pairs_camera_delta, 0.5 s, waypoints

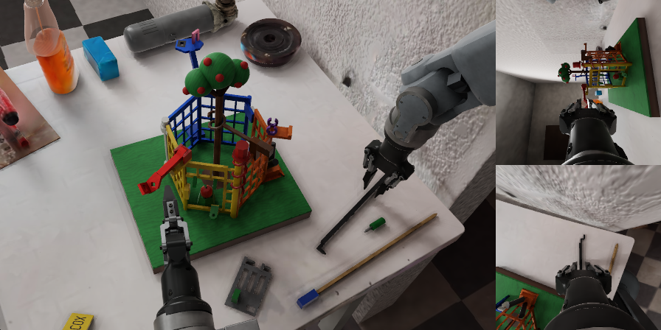R 244 48 999, -10 56 82, 72 61 -33, 23. L -115 45 746, -19 -80 57, -8 60 80, 20. Camera 845, 8 -58 -81

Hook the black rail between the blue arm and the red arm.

R: position x=-2 y=+5 z=+9 rotation rx=-0.3 ry=-0.2 rz=-0.1 grip=+1 | L: position x=+0 y=+0 z=+0 rotation rx=+0.1 ry=-0.4 rz=+0.3 grip=+1
